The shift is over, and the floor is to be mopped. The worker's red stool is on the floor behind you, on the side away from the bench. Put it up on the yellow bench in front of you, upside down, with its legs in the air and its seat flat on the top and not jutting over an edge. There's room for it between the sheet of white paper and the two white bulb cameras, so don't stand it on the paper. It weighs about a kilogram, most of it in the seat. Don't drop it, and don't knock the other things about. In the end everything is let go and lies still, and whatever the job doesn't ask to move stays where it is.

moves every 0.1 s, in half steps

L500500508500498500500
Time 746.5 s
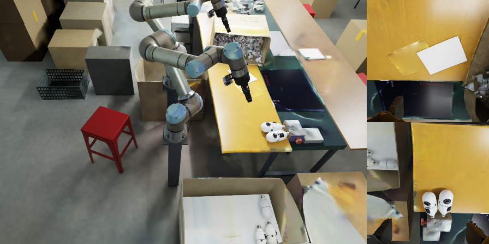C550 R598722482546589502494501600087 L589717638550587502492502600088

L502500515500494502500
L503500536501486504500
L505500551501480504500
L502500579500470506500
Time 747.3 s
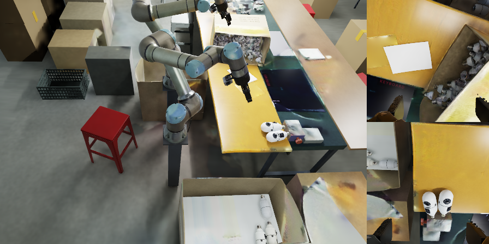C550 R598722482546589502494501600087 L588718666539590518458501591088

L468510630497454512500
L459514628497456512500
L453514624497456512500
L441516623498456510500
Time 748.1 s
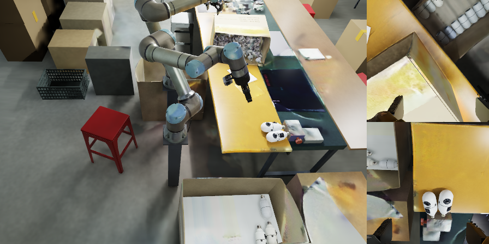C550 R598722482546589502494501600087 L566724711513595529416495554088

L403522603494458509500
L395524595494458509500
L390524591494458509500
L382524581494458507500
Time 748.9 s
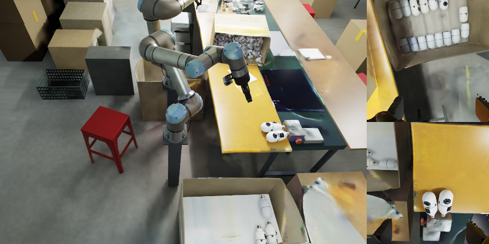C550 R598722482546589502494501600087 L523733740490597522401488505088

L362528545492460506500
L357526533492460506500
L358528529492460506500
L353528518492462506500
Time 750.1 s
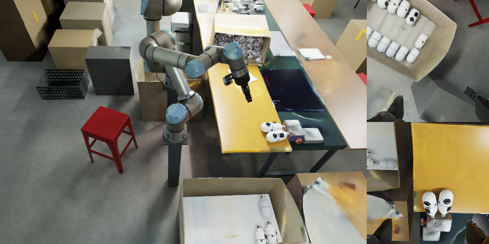C550 R598722482546589502494501600087 L444748739475597492423475441088

L362530442489464501500
L367528433489462501500
L370530427491462502500
L375528416491464502500
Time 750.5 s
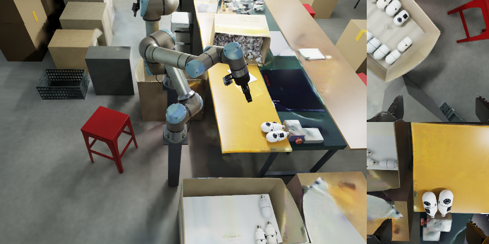C550 R598722482546589502494501600087 L420753727478596480440471426088

L378528411492464500500
L385528402490464499500
L390528397490462499500
L398528389490464499500
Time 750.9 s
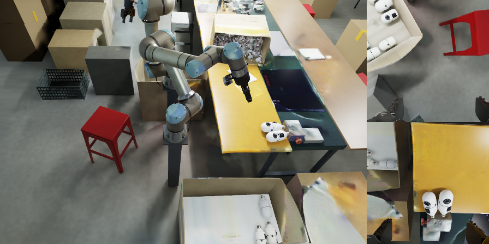C550 R598722482546589502494501600087 L399758709484594470458466416088

L401528386490464499500
L410528378490464498500
L415526375490464498500
L424524369490464498500
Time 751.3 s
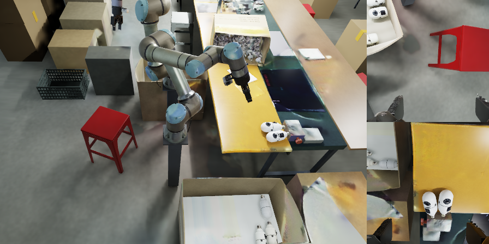C550 R598722482546589502494501600087 L382763686493592462477461411088

L431526367490464498500
L443524370490466498500
L451524376492468498500
L467520396492476498500
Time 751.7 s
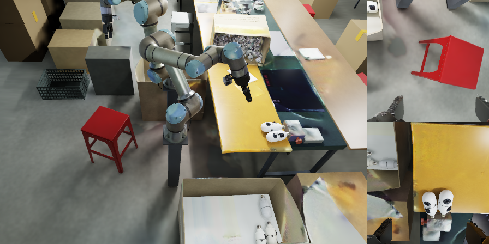C550 R598722482546589502494501600087 L372767663503590457496457410088

L475516413495480497500
L486510443497488497500
L490508460498490500500
L498504485
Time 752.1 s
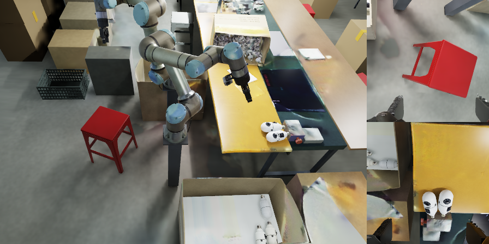C550 R598722482546589502494501600087 L369769653507589455503455411088

L498502493
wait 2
L498510501498500500500
L495520503494498499500
L493550504486496497500
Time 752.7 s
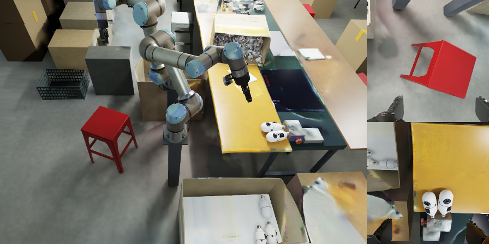C550 R598722482546589502494501600087 L369772653508588453504453412088

L490570506481494495500
L488606505471494493500
L486626505467494493500
L490642499462494494500
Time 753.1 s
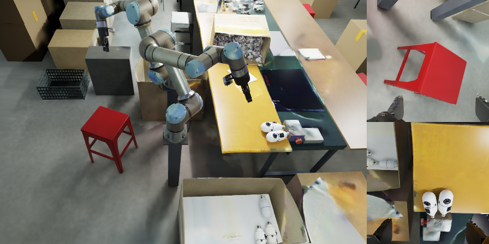C550 R598722482546589502494501600087 L367791654513578438505437422088

L493642496462494494500
L499642489460496496500
L502642486460498496500
L508640477461502498500
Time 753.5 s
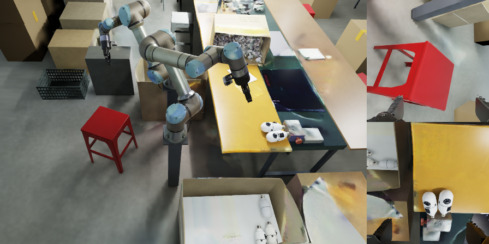C550 R598722482546589502494501600087 L366817652517560422504420440088

L509640473461502498500
L515638465461506500500
L519638459461506500500
L525634451463508501500
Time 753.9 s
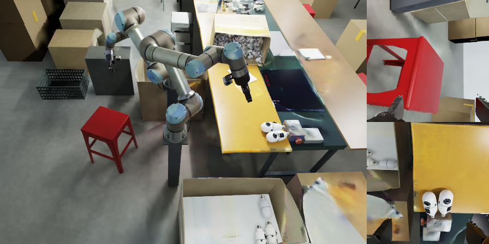C550 R598722482546589502494501600087 L369842645514539409503408461088

L527632445465508499500
L529626437467510500500
L530624431467512500500
L535618420468514502500
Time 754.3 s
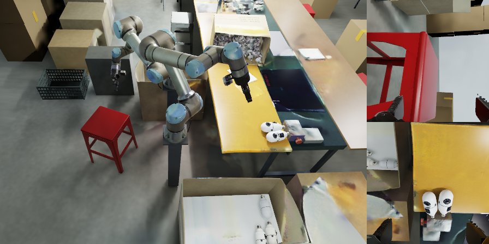C550 R598722482546589502494501600087 L374865633508518402501402482088

L537616414469514500500
L536600408475514500500
L532590409480512499500
L524564415485510500500
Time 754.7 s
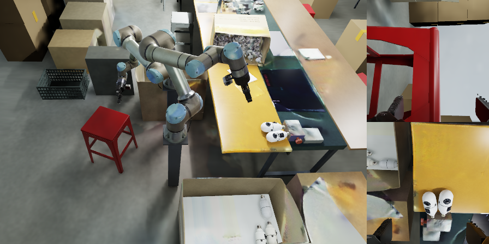C550 R598722482546589502494501600087 L380882617499503400500400497088

L519548426490506499500
L512526447
L508516463
L503506482
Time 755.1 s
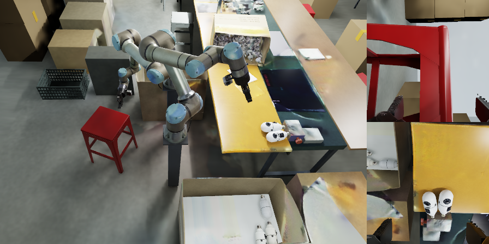C550 R598722482546589502494501600087 L381887609497501400501400499088

L505504489
L500500500500500500500
L500500500
L499496504
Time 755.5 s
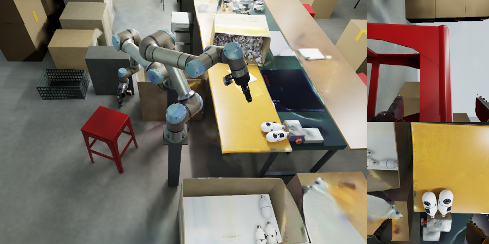C550 R598722482546589502494501600087 L382887609497501400501400499088

hold
hold
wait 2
L499500498
L497500495504498499500
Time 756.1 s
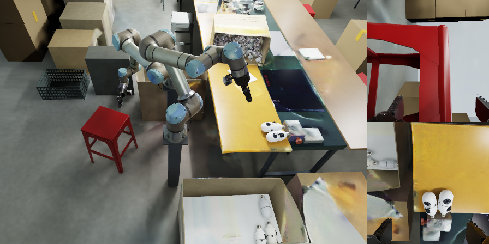C550 R598722482546589502494501600087 L381887609497501400501400499088

L490500475506496500500
L484498457508492500500
L483498440504492499500
L486498434500492498500
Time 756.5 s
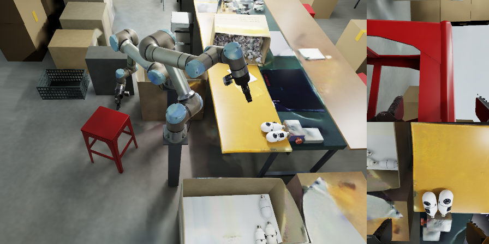C550 R598722482546589502494501600087 L379887601502505400501400495088

L491500430496494499500
L496500429496494501500
L501502432494496500500
L502502436494496499500
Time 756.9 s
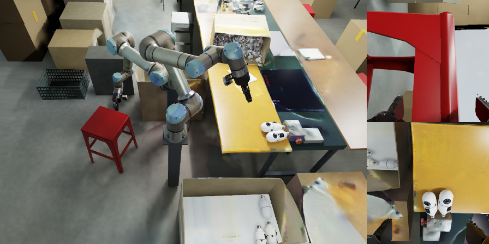C550 R598722482546589502494501600087 L378886589505502400501400498088

L503502447494498499500
L503502455
L504502470
L504502478
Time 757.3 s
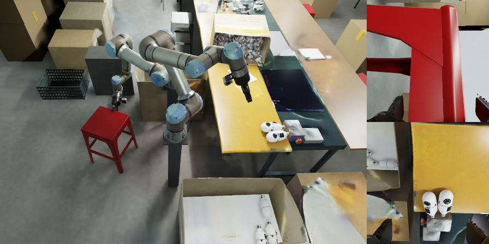C550 R598722482546589502494501600087 L378886582506501400501400499088

L502502490
L501502494
hold
hold
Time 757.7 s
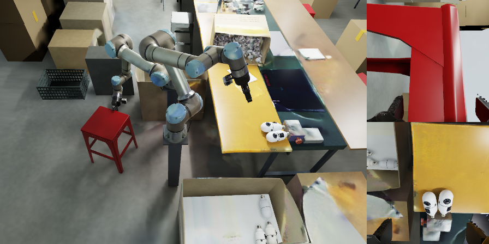C550 R598722482546589502494501600087 L378886581506501400501400499088

L502502499498500500460
L502502499498500500460
L500500498498500500460
L500500500500500498460
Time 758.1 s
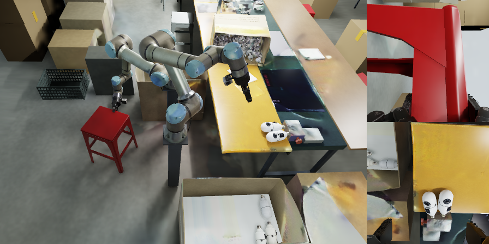C550 R598722482546589502494501600087 L379887581506500400501400500064

L500500500500500498460
L500500500500500500460
L500500502500500502460
L500498502
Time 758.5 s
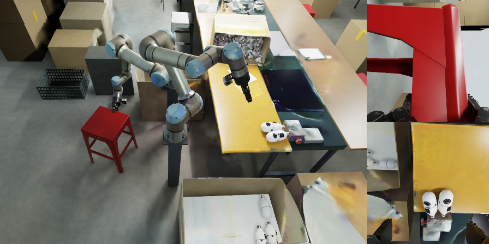C550 R598722482546589502494501600087 L379887581506500400501400500064

L500500500
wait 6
L499494498502500499490
L498486493505500497490
L495472486512500495490
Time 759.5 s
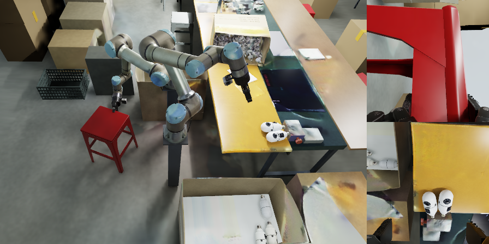C550 R598722482546589502494501600087 L379885580506502400499400498064

L490462483516500494490
L490454477522500493490
L486452474525500492490
L487450470529500491490
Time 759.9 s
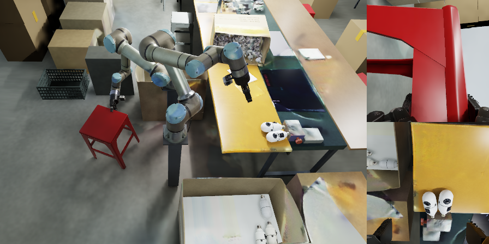C550 R598722482546589502494501600087 L377878576506515401495401485064

L485452469529500491490
L487456470532500490490
L487462472532500490490
L488470474534500488490
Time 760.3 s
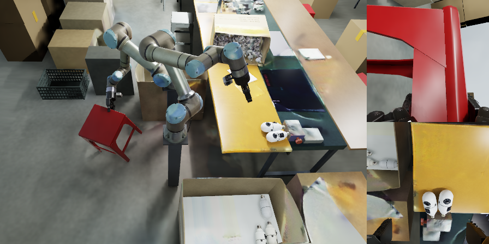C550 R598722482546589502494501600087 L375871570508534406488407465064

L489474479534500488490
L482466483534498488490
L472454487534494490490
L454434492531486492490
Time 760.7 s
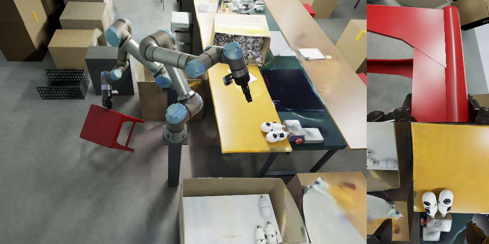C550 R598722482546589502494501600087 L372864567514552416482418446064

L444422500531482493490
L435406512531480493490
L435398520530478495490
L437386535532478496490
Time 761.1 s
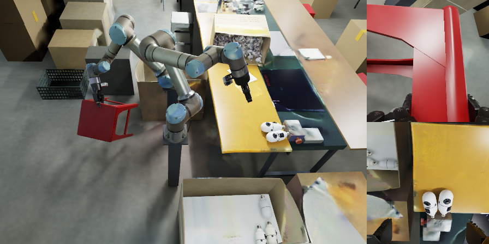C550 R598722482546589502494501600087 L361848570527566430487430429064

L441380545532478496490
L452372560534482496490
L456368565533484498490
L470364577535488499490
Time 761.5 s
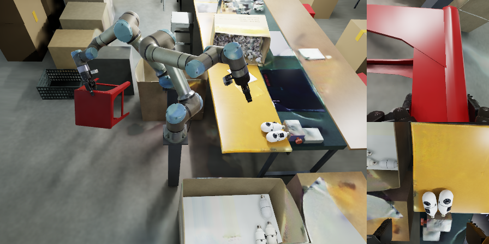C550 R598722482546589502494501600087 L353826580536578449495447415064

L474362584537488499490
L486360595537492501490
L492360601537494501490
L503364608533498500490
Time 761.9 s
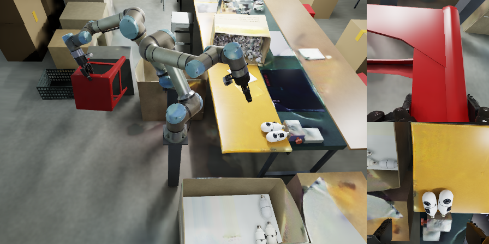C550 R598722482546589502494501600087 L351801598539587470499468405064

L508366612533500500490
L516370616531502502490
L519372619529504501490
L524378624525504500490
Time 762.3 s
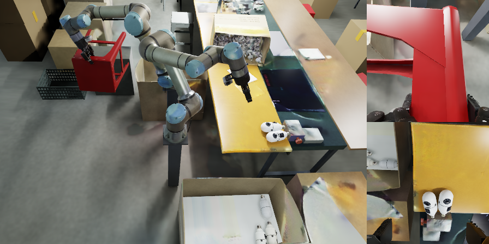C550 R598722482546589502494501600087 L354778619540591487498486401064

L528382623522506502490
L532388624520506501490
L533392622518508501490
L534400623516508500490
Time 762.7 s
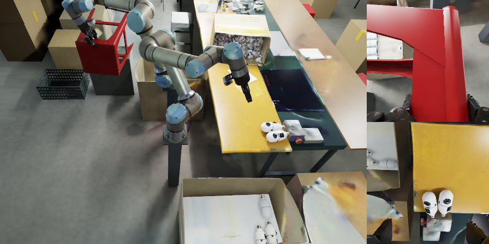C550 R598722482546589502494501600087 L360759641540592496494499400064

L535404621512508501490
L536412617510510502490
L536416615508510502490
L537426607506510501490
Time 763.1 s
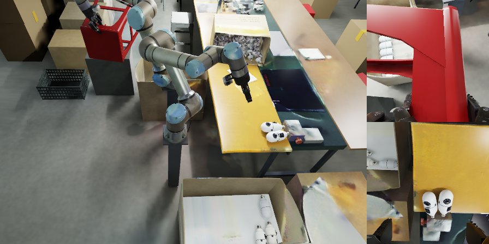C550 R598722482546589502494501600087 L367744662539592499488504401064

L537428605504508499490
L535438596504510501490
L534446591504510501490
L532456576502510500490
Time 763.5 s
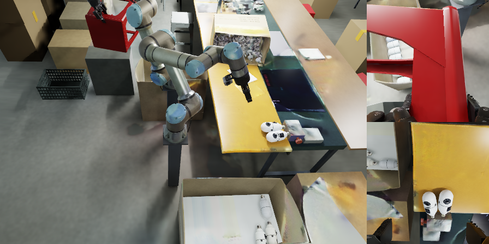C550 R598722482546589502494501600087 L373733679539592498482506402064

L528460567502508500490
L521472547
L516480535502504500490
L508492517
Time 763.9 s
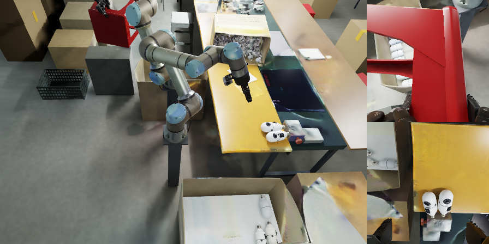C550 R598722482546589502494501600087 L377729687539592497479506402064

L504496509
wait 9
L510494502
L520488503500504500490
L548474512502510499490
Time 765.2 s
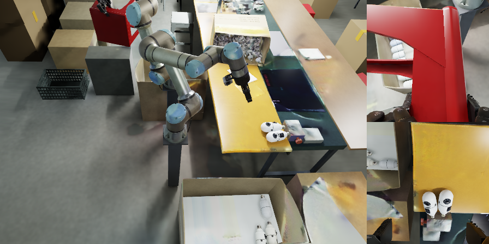C550 R598722482546589502494501600087 L379727688539592497477507403064

L568466517502516499490
L601454532507522498490
L618448539507528498490
L635444545509532496490
